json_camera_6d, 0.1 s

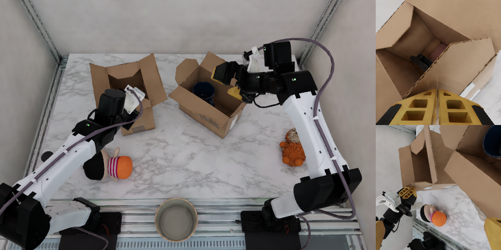R 105 -122 802, -74 -7 67, 61 34 71, 91. L -203 -67 910, 10 -39 91, 80 57 15, 0. Camera 973, 3 -49 -87
{"right": {"position": [0.105, -0.122, 0.802], "rotation": [0.274, -0.938, 0.212, 0.612, 0.340, 0.714], "gripper": 0.091}, "left": {"position": [-0.203, -0.067, 0.910], "rotation": [0.585, -0.719, -0.376, 0.805, 0.574, 0.154], "gripper": 0.000}}

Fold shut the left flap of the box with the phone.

{"right": {"position": [0.105, -0.122, 0.802], "rotation": [0.273, -0.939, 0.211, 0.612, 0.339, 0.715], "gripper": 0.091}, "left": {"position": [-0.203, -0.093, 0.927], "rotation": [0.593, -0.692, -0.411, 0.794, 0.589, 0.153], "gripper": 0.000}}
